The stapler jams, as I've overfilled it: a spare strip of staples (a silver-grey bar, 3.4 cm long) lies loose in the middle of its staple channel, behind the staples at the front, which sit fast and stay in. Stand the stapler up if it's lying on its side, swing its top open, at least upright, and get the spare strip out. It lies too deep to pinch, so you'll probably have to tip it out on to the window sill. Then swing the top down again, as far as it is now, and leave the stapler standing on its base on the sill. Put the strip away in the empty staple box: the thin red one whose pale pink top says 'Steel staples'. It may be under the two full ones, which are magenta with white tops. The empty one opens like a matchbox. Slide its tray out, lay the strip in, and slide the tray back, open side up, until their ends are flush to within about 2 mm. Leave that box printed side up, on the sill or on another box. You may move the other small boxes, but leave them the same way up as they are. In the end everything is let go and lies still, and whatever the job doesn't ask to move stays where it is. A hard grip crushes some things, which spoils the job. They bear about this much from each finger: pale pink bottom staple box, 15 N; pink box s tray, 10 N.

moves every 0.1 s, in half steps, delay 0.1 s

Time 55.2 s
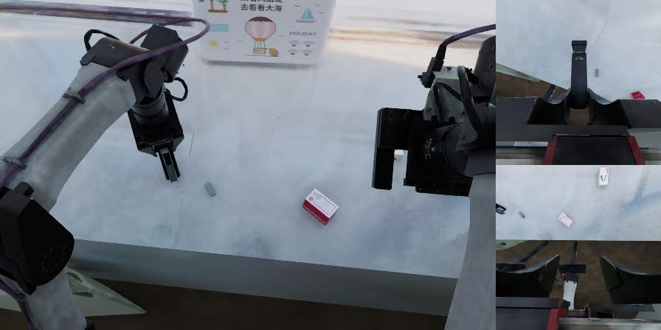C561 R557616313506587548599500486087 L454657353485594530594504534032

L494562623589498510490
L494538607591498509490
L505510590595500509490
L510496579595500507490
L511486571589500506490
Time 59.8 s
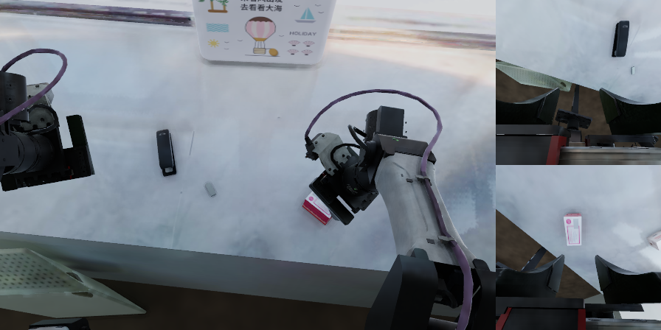C561 R548673326478594526573498569066 L412640328488587547598502521086

R483512492497494506500 L459416492516500502500
R485510491497496506500 L476438506518498504500
R489506495497498506500 L487452509516498504500
R496504496 L493462509514500503500
R498502498 L493462509514500503500
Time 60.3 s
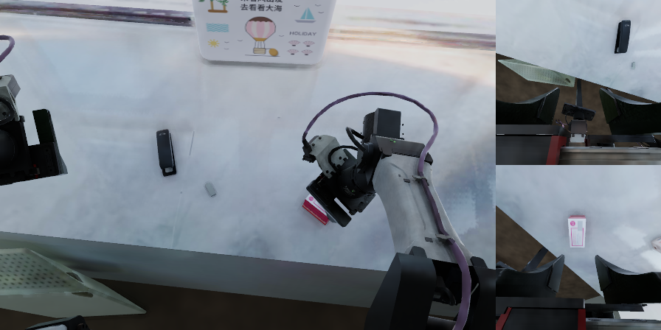C561 R546674325475594524571501570066 L408635326489587548598501521086

L493460511514500503500
L493460511515500505500
L493466509515500505500
L496482504508500503500
L496488502506500501500
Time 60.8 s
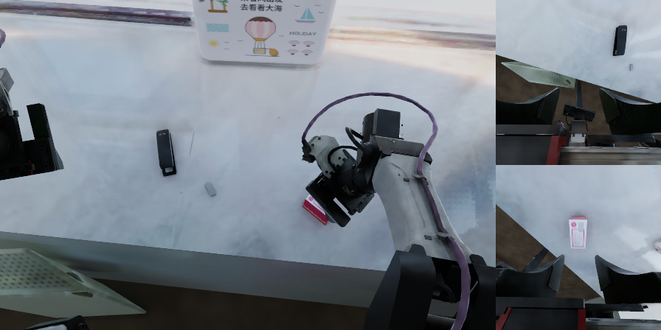C561 R545675325474594524571502570066 L407631327488585551598501521086

L498488502506500501500
L498488502506500501500
L500490504506500501500
L500494504
L499496506
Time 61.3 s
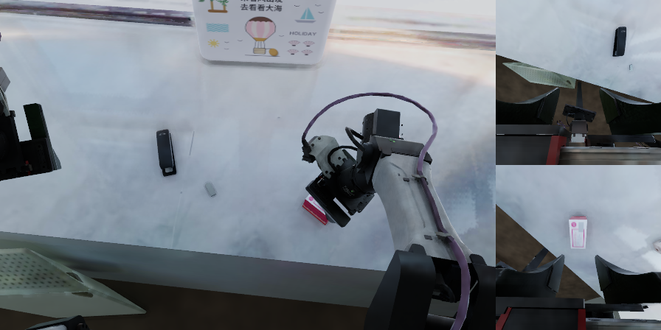C561 R545675325474594524571502570066 L407630327488584552598501521086

L499498506
L501500506
L500500504
hold
hold
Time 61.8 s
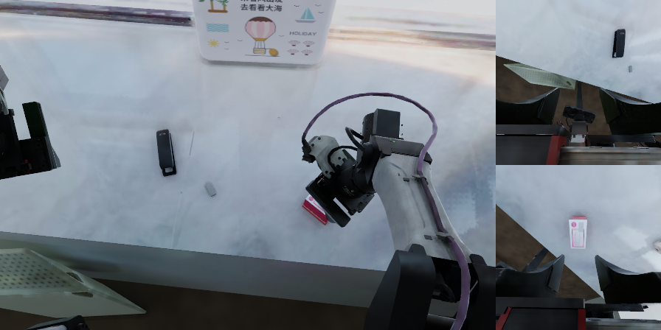C561 R545675325474594524571502570066 L407630327487584554598501521086

hold
R495502507502500498500
R487504513
R476514526504504498492
R466522539506508497492
R468534545508506497491
R478544544510506497495
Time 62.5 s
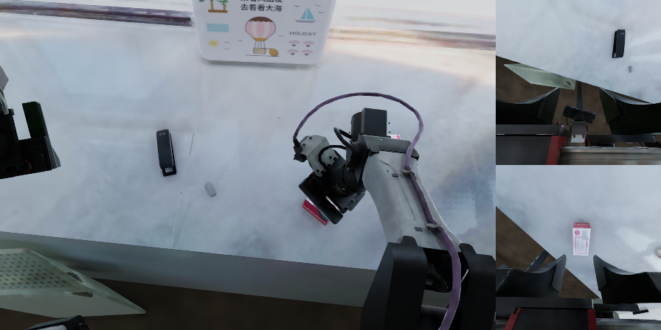C561 R540678328473593523570503571058 L407630327487583554598501521086

R491548533510504495494
R498552520508504495500
R500548500500504496500
R503540488496504496500
R503528488496504496500
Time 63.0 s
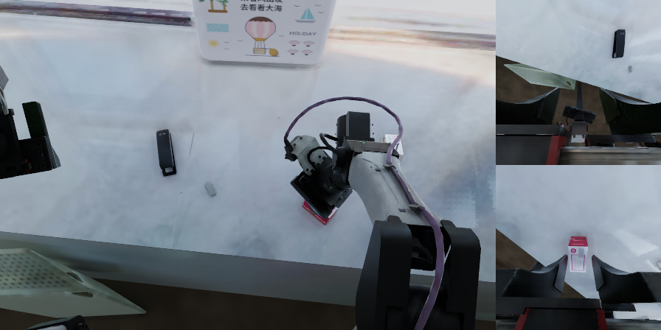C561 R538685331472593525570502571052 L407630327487583554598501521086

R503520490498504496500
R503516492498504496500
R503516492498504496500
R503516490498504496500
R503516490498504496500
R503514492
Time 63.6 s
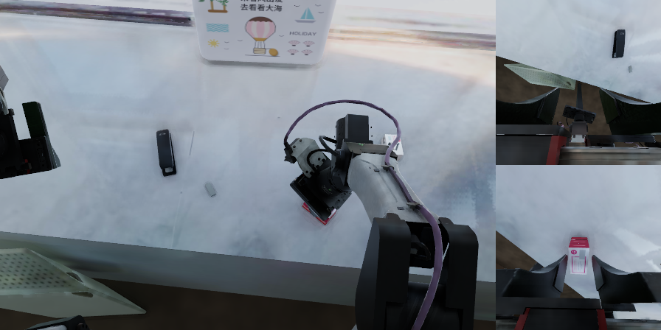C561 R538686330473593524571503571052 L407630327487583554598501521086

R504508498
hold
hold
hold
hold
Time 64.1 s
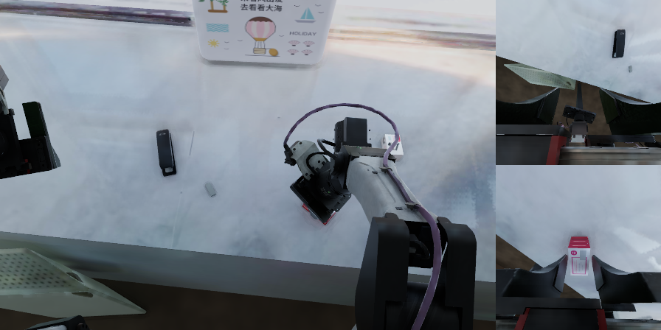C561 R539687330474594524572501570052 L407630327487584553598501521086

hold
hold
R498500498500498500470
R498500498500498500470
R500500498500500500482
R500498498500500500489
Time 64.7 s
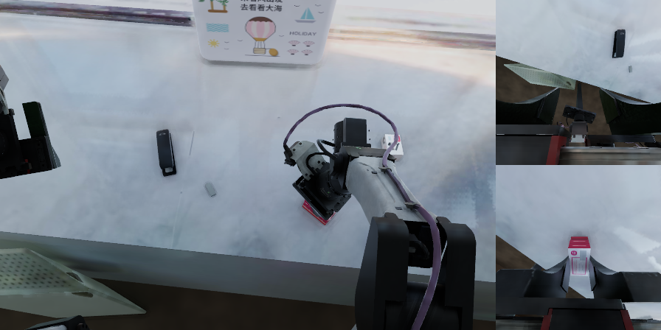C561 R539688330475594524572501570035 L407630327487584553598501521086

R500498498500500500488
R500498498500500500488
R500492496498500500490
R499486492496500500490
R505472493494498501490
R512456497494498501490
R537458529496496500490
R558468565504492500490
R576484581502494500490
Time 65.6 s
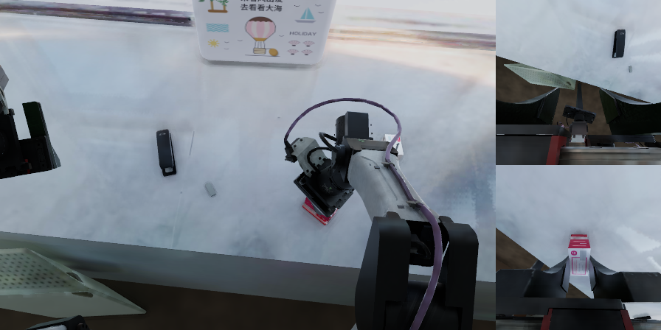C561 R542684334475594523571502570035 L407630327487584553598501521086

R579496573
R562502560500496504490
R549506554504498504490
R526512538506498503490
R511516531508498503490
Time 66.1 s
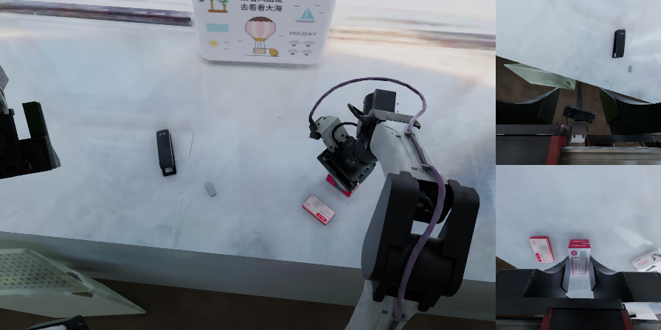C561 R554688346477595523572501569035 L407630327487584553598501521086

R502510520506496503490
R499506510505496506490
R499504506503496506490
R499502506503496506490
R499502506503496506490
R499502506503496506490
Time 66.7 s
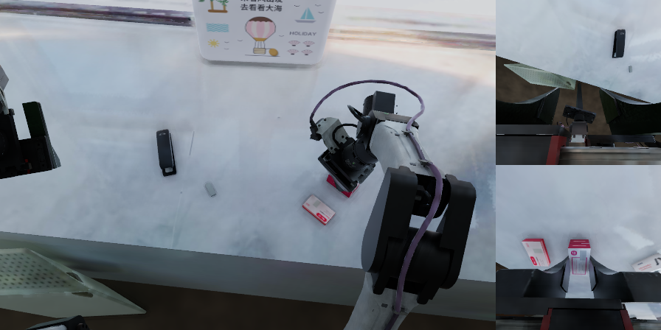C561 R554690346477595522572501569035 L407630327487584553598501521086

R499500506503498506490
R499500506503498506490
R499498506
R501496506
R503496506
R503496506
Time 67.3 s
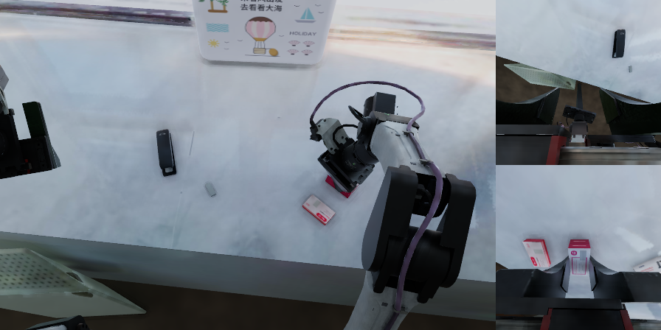C561 R554691346474594522571503570035 L407630327487584553598501521086

R503496506
R503496506
R503496506
R503498506
R500502504
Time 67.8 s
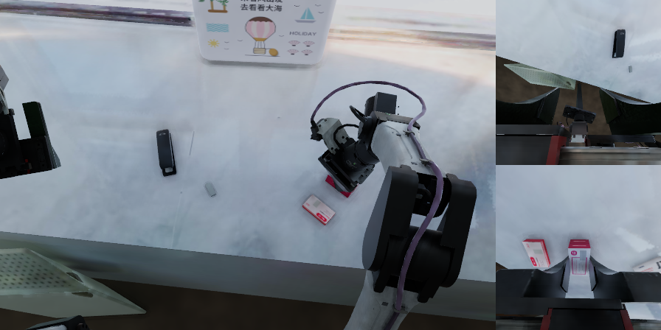C561 R554691347474594523571503570035 L407630327487584553598501521086

R500502502502500498520
R500502502502500498520
R500502502502500498516
hold
hold
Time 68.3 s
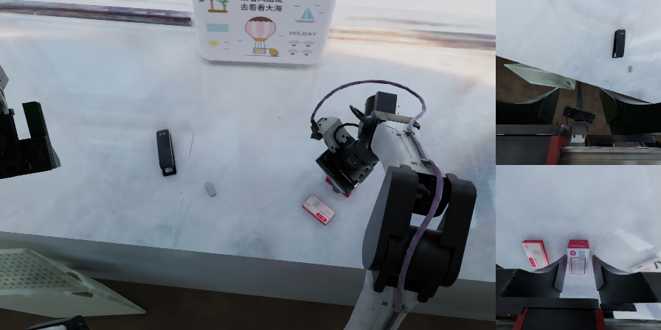C561 R554691348474594524571502570054 L407630327487584553598501521086

R500502496
R499494492496500500500
R497486486
R496462478492500501500
R494438474488500501500
R483424467490502497500
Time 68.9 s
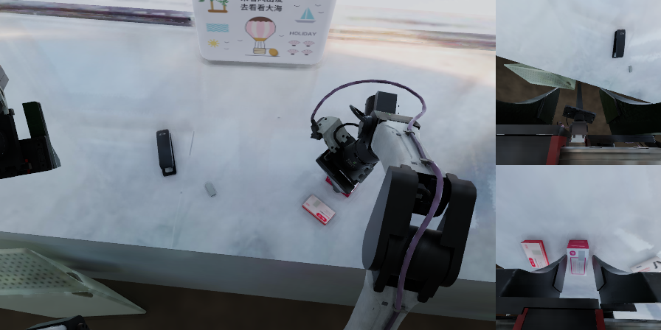C561 R554689347474594522571503570054 L407630327487584553598501521086

R472416464493504491500
R450436442493508485500
R427452429492512477500
R420480415488510479500
R430496422488510481500
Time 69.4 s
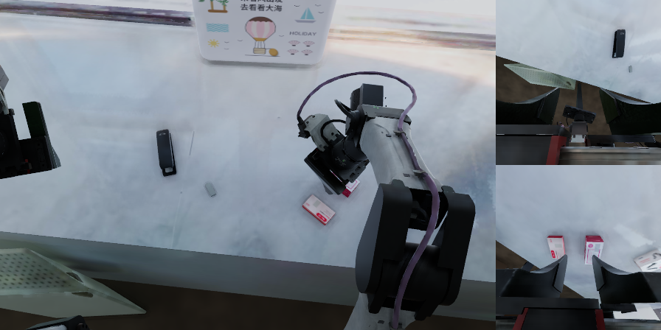C561 R542682338479596517570502571054 L407630327487584553598501521086

R462518457497506486500
R485532489507504491500
R502534504511504493495
R509534505509506493500
R510526497503506494500
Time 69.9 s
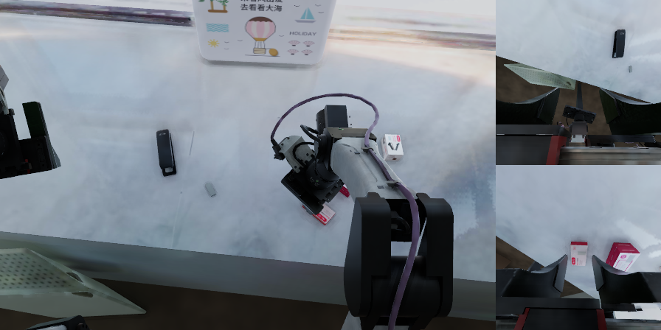C561 R536689333482597515570502572050 L407630327487584553598501521086

R509522485497506494500
R508516483493504495500
R508512483493504495500
R509510485493504495500
R507510485495504494500
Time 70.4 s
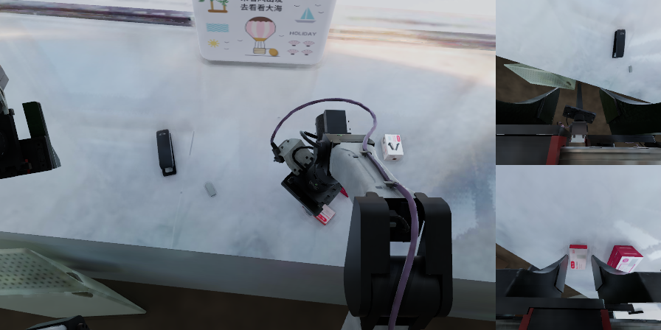C561 R536690333482597516570501572050 L407630327487584553598501521086

R507510485493504495500
R507510485493504495500
R507508487495504494500
R505506489496504496500
R503504492
hold
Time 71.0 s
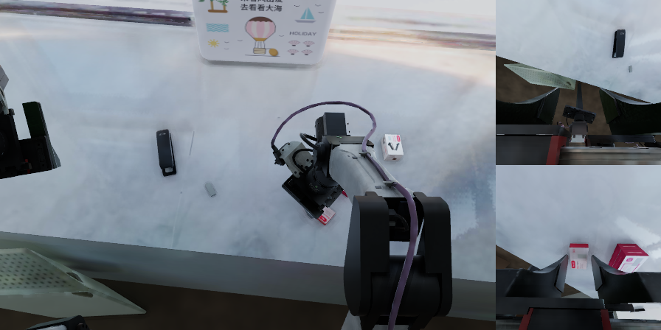C561 R538692331484598515571501570050 L407630327487584553598501521086

hold
hold
hold
R496500500500500500494
R494500501500498500495
R496502500500498500492
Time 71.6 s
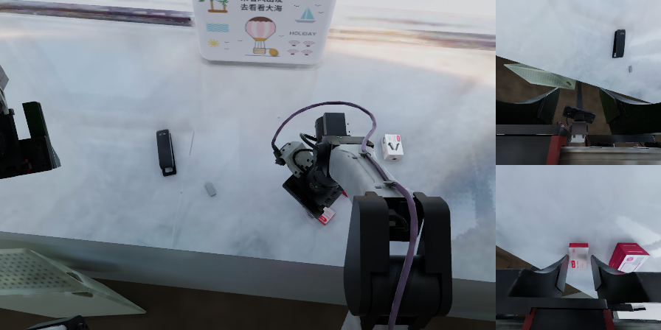C561 R538692331485598515572501570045 L407630327487584553598501521086

R498502498500500500495
R500502498500500500490
R500502500500500500493
hold
hold
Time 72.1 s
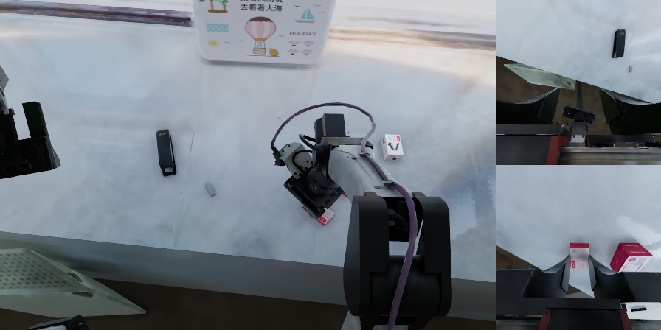C561 R537692331485598514572501570036 L407630327487584553598501521086

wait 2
R499496506507498505500
R497494508511498511500
R491486515524496522500
R484478522535492535500
R482466524547490548500
R480454526555488553500
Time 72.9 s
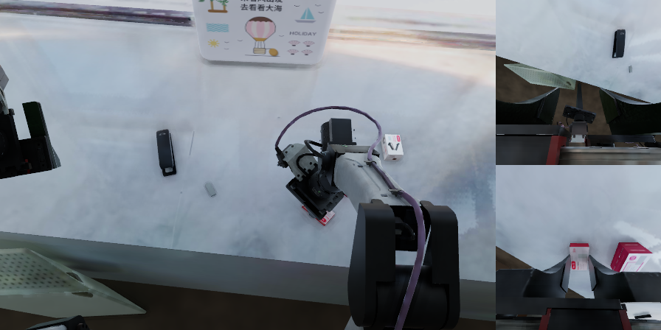C561 R537692331475594524572502569036 L407630327487584553598501521086

R484446522559486555500
R486440517559486555500
R487438515561486552500
R487436513563486550500
R491438511561486546500
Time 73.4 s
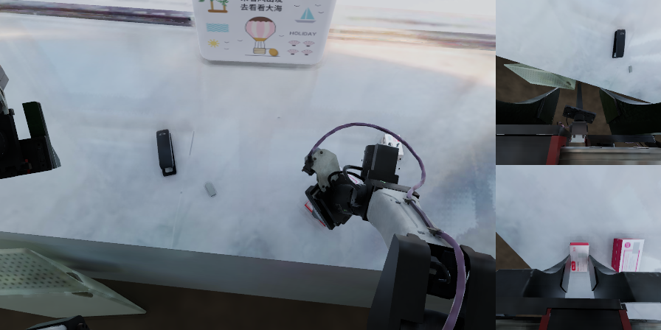C561 R539687330450572548572504569036 L407630327487584553598501521086

R493440509559486545500
R489446509539492532500
R483452508524496520500
R477450514513498511500
R478446518511498507500
